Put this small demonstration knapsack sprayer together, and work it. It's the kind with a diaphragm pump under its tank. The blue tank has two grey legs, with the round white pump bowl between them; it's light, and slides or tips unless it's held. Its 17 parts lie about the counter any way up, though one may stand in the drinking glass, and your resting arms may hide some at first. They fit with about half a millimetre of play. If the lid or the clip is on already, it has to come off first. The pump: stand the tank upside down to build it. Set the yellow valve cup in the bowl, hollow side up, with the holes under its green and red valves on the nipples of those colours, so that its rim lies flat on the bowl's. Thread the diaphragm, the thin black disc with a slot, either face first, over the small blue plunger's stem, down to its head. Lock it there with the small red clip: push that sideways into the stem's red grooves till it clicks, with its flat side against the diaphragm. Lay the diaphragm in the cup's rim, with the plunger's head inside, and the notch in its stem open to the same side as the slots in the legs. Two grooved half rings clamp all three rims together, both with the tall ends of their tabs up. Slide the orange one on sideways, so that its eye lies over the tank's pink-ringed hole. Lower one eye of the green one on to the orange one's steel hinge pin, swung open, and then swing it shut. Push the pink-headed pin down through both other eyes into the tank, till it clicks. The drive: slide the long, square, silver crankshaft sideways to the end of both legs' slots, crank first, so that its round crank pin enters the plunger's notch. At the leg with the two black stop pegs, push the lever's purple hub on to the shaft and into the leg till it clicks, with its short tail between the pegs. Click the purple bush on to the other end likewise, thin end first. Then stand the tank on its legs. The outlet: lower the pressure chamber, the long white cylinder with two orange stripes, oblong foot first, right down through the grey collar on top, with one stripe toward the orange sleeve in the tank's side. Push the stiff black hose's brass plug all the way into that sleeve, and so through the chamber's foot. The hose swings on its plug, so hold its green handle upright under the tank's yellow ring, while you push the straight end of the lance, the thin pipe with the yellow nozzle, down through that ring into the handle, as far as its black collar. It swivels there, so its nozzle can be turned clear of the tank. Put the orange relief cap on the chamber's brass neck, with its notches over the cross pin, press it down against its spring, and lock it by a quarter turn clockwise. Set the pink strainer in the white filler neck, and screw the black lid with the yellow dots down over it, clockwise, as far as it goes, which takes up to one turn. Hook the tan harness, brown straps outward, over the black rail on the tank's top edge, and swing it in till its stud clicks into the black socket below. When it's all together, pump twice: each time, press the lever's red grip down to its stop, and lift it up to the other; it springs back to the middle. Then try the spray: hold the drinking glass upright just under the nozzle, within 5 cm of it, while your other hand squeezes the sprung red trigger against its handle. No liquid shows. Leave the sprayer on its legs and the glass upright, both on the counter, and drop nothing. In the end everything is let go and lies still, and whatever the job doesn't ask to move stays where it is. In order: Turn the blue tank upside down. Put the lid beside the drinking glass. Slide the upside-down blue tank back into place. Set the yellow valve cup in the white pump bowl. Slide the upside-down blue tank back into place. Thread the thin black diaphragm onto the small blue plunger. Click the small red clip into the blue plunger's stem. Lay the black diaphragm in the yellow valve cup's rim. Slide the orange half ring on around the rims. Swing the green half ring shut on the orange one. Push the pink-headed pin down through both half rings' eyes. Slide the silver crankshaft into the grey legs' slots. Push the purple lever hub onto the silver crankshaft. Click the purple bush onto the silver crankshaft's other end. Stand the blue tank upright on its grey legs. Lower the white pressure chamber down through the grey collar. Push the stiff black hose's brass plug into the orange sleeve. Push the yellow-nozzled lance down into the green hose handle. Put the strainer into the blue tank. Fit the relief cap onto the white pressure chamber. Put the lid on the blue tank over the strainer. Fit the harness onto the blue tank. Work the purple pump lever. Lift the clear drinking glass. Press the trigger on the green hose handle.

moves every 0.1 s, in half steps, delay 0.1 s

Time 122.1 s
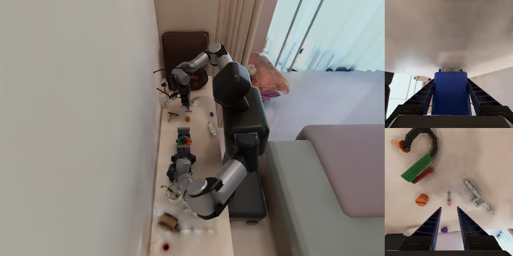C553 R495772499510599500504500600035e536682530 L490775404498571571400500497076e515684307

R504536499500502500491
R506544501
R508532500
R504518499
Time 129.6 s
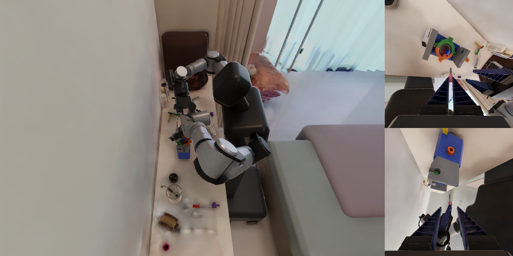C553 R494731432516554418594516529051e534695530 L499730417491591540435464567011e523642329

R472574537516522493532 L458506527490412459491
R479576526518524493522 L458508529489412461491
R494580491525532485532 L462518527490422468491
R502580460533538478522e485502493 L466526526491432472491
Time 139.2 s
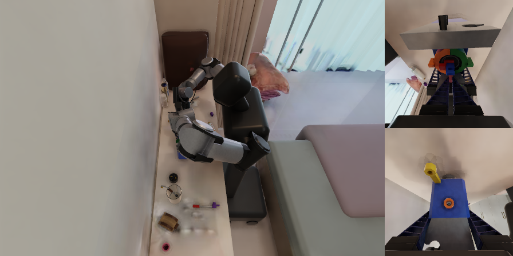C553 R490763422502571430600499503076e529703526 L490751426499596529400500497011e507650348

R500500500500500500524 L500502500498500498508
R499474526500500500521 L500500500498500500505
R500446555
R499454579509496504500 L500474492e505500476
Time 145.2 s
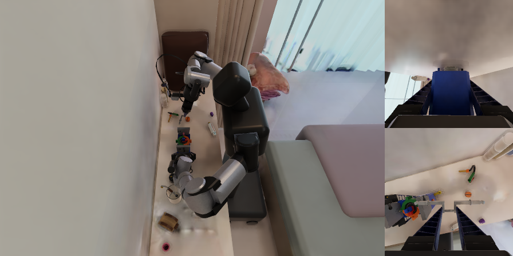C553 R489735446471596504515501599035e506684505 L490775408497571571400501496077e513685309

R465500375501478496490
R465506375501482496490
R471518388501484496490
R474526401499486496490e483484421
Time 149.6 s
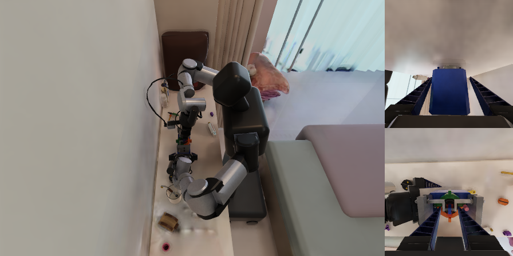C553 R489748415475597498496501600045e496676479 L489770402497571570400500496099e517681306

R506476501 L525458434487480485500
R510454502e510456500 L541480422472464474492
R512440502e514446501 L549496414462450464492
R504460501 L560500402455442459488e543400522
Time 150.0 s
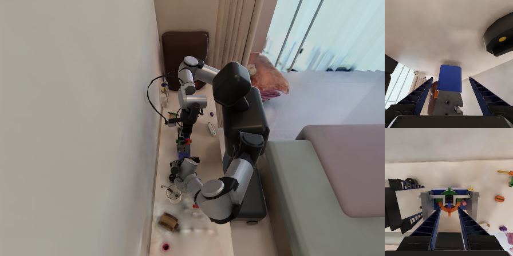C553 R491740415476597498496501600045e497672480 L494766388494582557405513472092e528667302

R498486500 L565502386451434456492e544406525
L569504375448428455488e549422520
Re506484499 L572504369447426457492e544442515
Re506482499 L572506369453430460489e542466502
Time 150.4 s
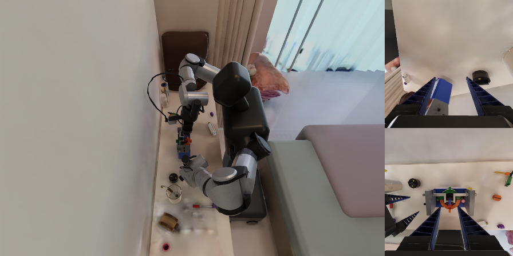C553 R491738415476597497495501600045e498668480 L505767365501596527435521427078e534655305

L568506381462442464492
L562508390470448466488
L556508391473448468491
L556510389475448471488
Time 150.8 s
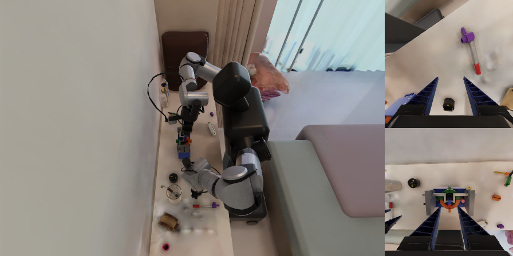C553 R491738415475597498496501600045e498667480 L518768341519598507474511404064e541652304

L558510389475450471492
L537504436485470481495
L512500480495490493500
hold
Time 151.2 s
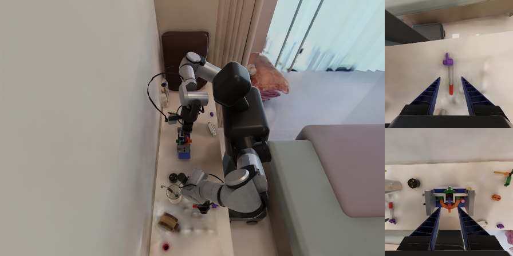C553 R491738415475597498496501600045e498667480 L525769327530595502497503400056e544653302

L504500499
L506500499
L508500502
L508500502
L508500502
L508500502
L508500502
L506500501
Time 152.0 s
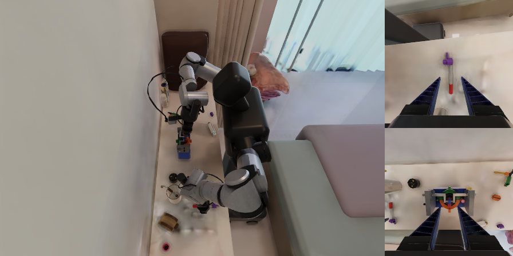C553 R491738415475597498496501600045e498667480 L525769327530595502497503400056e544653302

hold
hold
hold
L506512499500500500483
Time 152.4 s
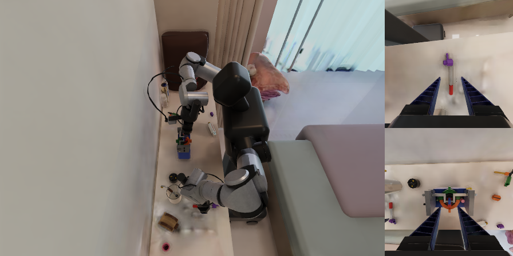C553 R491738415475597498496501600045e498667480 L525769327531595502497503400056e543653302

L510522500500500500483
L514528503500500498474
L513528505500500500482
L516534503502500500490
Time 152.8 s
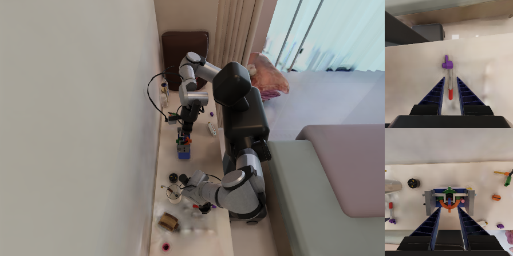C553 R491738415475597498496501600045e498667480 L527774327531595501498502400024e541655301

L518540503
L512530502
L506516501
L500506500
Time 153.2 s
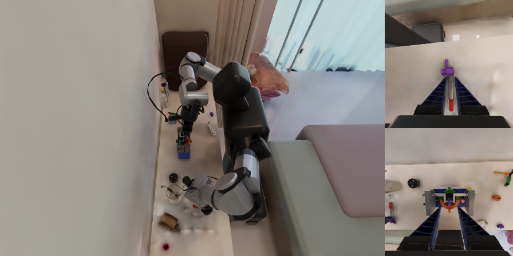C553 R491738415475597498496501600045e498667480 L529780328531595502498503400023e538657301

hold
L498500500498500500477
L498500500498500500477
L498500500500500502490
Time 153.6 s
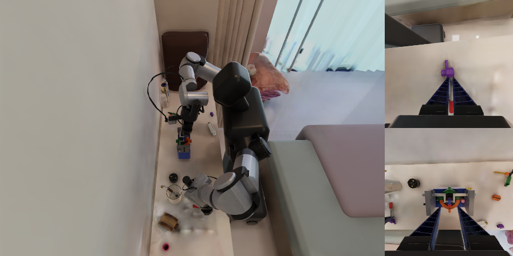C553 R491738415475597498496501600045e498667480 L530780328532595501497502400008e537657302

L498500500502500502493
L498500500502500500493
L498502500500500500493
hold
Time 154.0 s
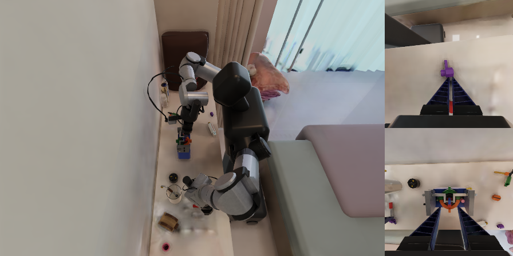C553 R491738415475597498496501600045e498667480 L530780328531595502498503400008e538657301

hold
hold
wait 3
R504476509478480508500 L496470501
R507454516459460514500 L495440505504502503493
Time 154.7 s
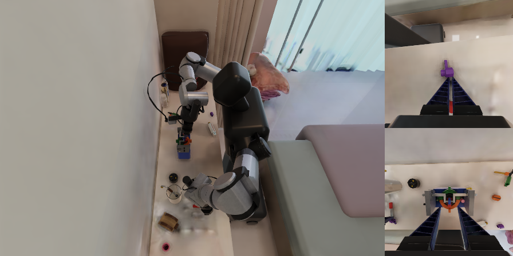C553 R491736415474596490490507599045e502668488 L530778327532595501498502400008e540656301

R510444522452452517500 L480434543518514512493
R512446521450450517500 L467440575529524518493
R512446523450452515504 L461444596537532521493
R511446527450454515500e634536617 L458448602540534524493
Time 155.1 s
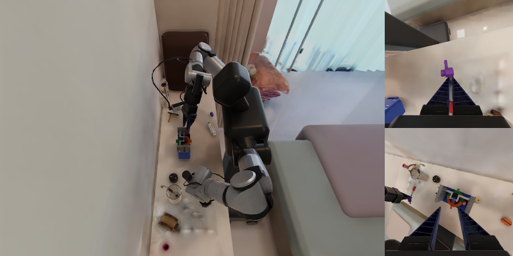C553 R493724419475581447452537580046e518672515 L525765340524596515481520404008e549653300

R509444526448456514505e632522587 L457448608544534525493
R507442526448454514500e617510559 L457448606542534524493
R498460520465472512500e572500530 L455446605542534524493
R491476513478488506500e540498516 L455444607542534524493
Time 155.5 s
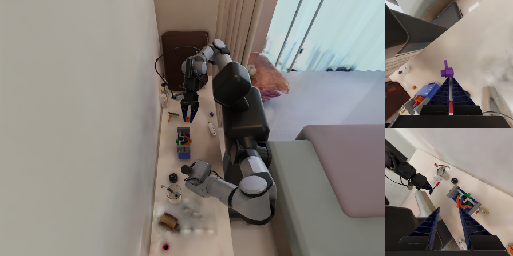C553 R496714422488560421429551549050e537675529 L517755363515590540454542422008e551662296

R493496507 L455446607542534524493
L455444607544536525493
L455442609544534525493
L455442607544534525493
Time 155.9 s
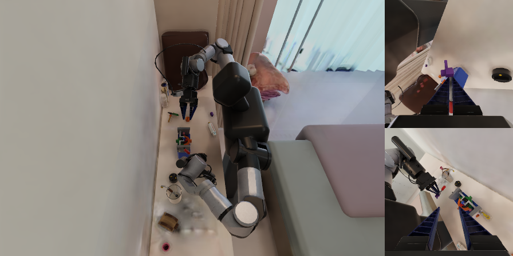C553 R495714423488558420429552548050e540675531 L509744385514577562429552452008e543688291

L457444608544534525493
L457444606543534522493
L459444606543534522493
L457444606543534522493
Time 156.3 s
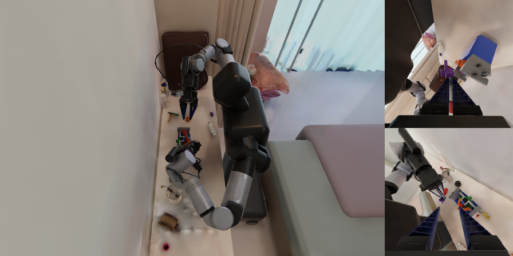C553 R495714423488558420429552548050e540675531 L501732407521557579413548489008e529708299

L474468562524520513493
L488490520506504503493
hold
hold
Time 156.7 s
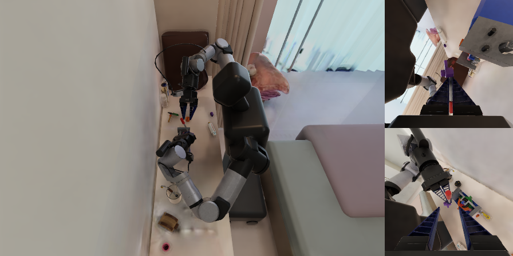C553 R495714423488558420430552548050e540675531 L498728415525550583410543501008e521715307

hold
hold
R500506492500500500486
R497512483498500502486
R500514478498498502478
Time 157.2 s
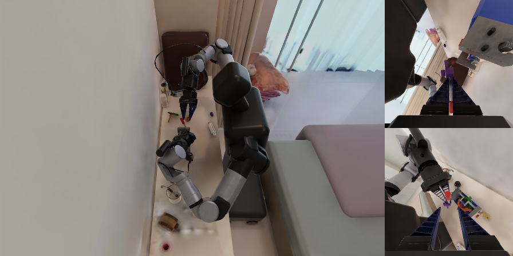C553 R494715422487557419429552548038e539676530 L498728415525550583410543501008e521715307

R502514478498500500485
R500520469498500500491
R499526461
R502518470
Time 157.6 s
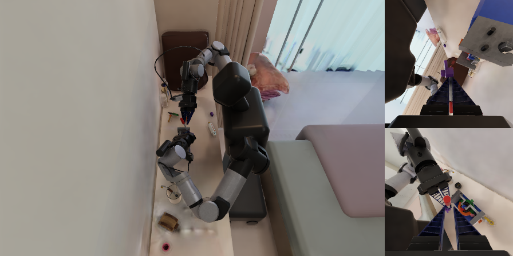C553 R493719416487557419430553548023e534680529 L498728415525550583410543501008e521715307

R503510484
R501504494
R503500496
R502500498502498500478
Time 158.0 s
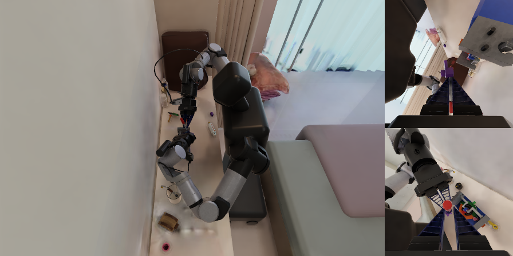C553 R493720414487557419430553548023e531682528 L498728415525550583410543501008e521715307

R502500498502498500478
R502500500500500500490
R502500500500500500493
R500500500500500500493
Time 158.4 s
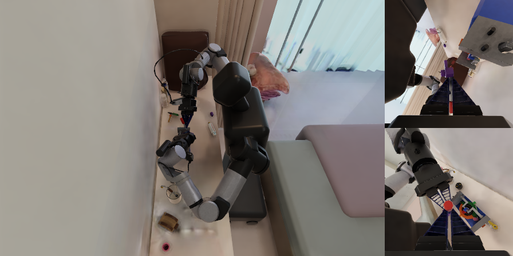C553 R493720414487557419429552548008e531682528 L498728415525550583410543501008e521715307

R500500498500500500493
hold
hold
hold
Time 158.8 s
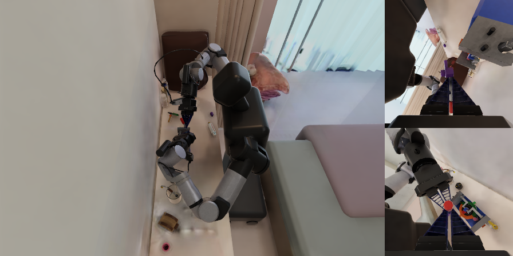C553 R493720414487557419429552548008e531682528 L498728415525550583410543501008e521715307

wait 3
L502500500500500498514
L502500500500500498513
L500500500502500500510
hold
hold
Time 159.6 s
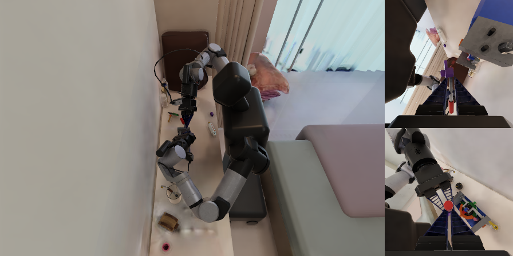C553 R493720414488557419429552548008e531682528 L498728415525550583410543501020e521715307

hold
L489476463
L478454424
R514504521499524463493 L479478441516518534511
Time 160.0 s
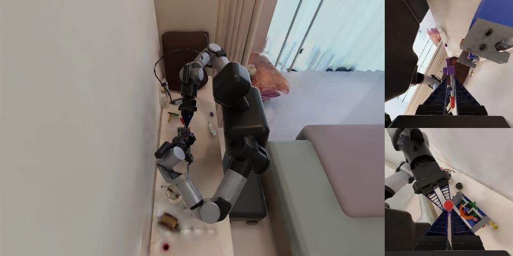C553 R493720414488557419429552548008e532680528 L496724408526549583410543502020e523716306

R527508542498550426493 L497512475534540568511
R527512552500558414493 L509526487539548575517
R529512550500558414493 L507524487539546575512
R525512550500560416493 L504524489541546575518
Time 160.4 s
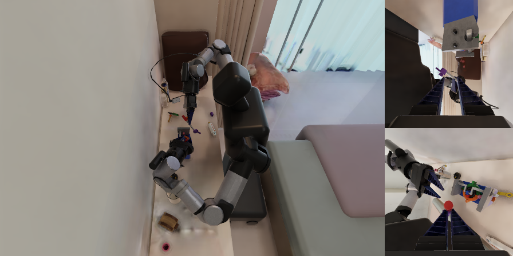C553 R500721423491562422492578562008e540674530 L497727404529542586409485538040e525723308

R525512550502560417493 L504524489541548575512
R524510545504562417493 L502514492523526541507
R518508544507564420493 L498502498505504507500
R517506540511564421493
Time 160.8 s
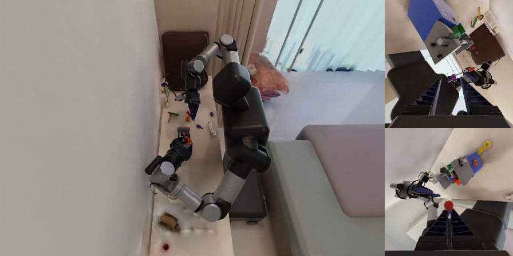C553 R504723432496568426564558550008e550667531 L498730402534536587428450549052e525729313

R516504536511566421493 Le498486487
R511500527513564421493 Le498484487
R510500520513562421493
R508500510513562423493
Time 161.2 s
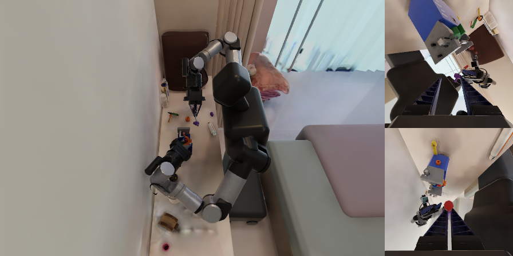C553 R507723437505574433599503511008e552665530 L498730402534536587428451549052e525728312

R509500504515560423493
R509498494513558423493
R505498487512556425493
R503500476513554423493e437574500
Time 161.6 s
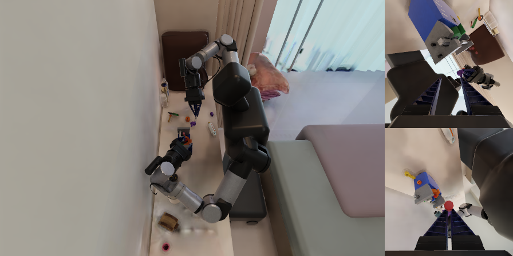C553 R510723436519574435579449465008e544672531 L498730402534537587428451549052e525727311

R500502467511554421493e434576495 Le498488491
R493500450508556414493 Le498486491
R487504439509552412493
R483506430508546416493
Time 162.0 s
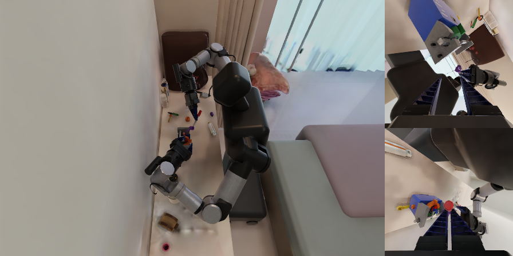C553 R509724427535562430517422440008e532684528 L498730402534537587428451549052e525726310

R482508423506546416493
R489504453503526452493
R496504489500506488493
hold
